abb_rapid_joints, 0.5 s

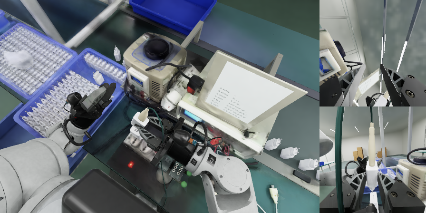R joints -90 -59 63 -136 35 31 42, 225 119 322, 1 100 0, 99 -1 -12, 23. L joints 145 -82 -117 -128 -95 25 -55, 265 251 338, 76 -34 56, -61 -6 79, 43. Camera 120 -14 763, 36 23 -91, 54 -84 0
T_ROB_R: MoveAbsJ [-90.1,-59.0,62.5,-135.8,34.8,30.6,42.0], vmax, fine, tool0;
T_ROB_R: g_MoveTo 23.5;
T_ROB_L: MoveAbsJ [145.0,-81.7,-116.5,-128.5,-95.3,24.5,-54.6], vmax, fine, tool0;
T_ROB_L: g_MoveTo 43.0;

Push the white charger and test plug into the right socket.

T_ROB_R: MoveAbsJ [-89.8,-53.8,68.8,-140.3,28.1,36.4,50.0], vmax, fine, tool0;
T_ROB_R: g_MoveTo 0.0;
T_ROB_L: g_MoveTo 43.8;
